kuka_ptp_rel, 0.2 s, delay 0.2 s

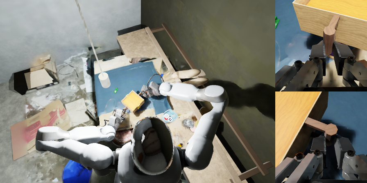R joints 31 57 -94 86 79 -13 -14, 562 16 160, 28 60 -75, 93 -37 5, 14. L joints -6 -22 92 -126 -68 -13 -44, 424 151 153, 79 -33 -52, -37 -93 3, 14. Camera -86 40 1342, 50 0 -87, -3 -100 -2

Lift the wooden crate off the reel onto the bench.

R: PTP_REL {A1 -0.41, A2 -0.54, A3 0.69, A4 -0.91, A5 2.04, A6 -1.37, A7 2.16}
R: GRIP(0.0)
L: PTP_REL {A1 -2.34, A2 -1.69, A3 -1.28, A4 4.96, A5 -2.80, A6 1.79, A7 8.09}
L: GRIP(0.0)
